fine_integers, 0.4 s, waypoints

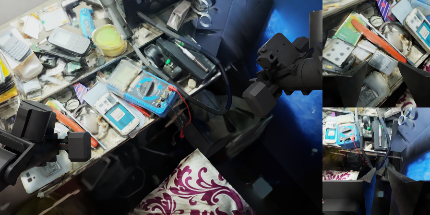R 421 -155 164, 30 47 -83, 83 -56 -1, 21. L 237 259 43, 46 -8 -89, 13 -98 16, 57. Camera 61 -9 785, 38 7 -92, 18 -98 0
42089,-15497,16410,-24418,-12892,-7338,2142,23711,25941,4284,29213,2540,6970,5673

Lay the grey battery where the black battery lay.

42142,-15520,16473,-24469,-12979,-7275,2064,23245,26262,1884,30228,2735,4999,5093
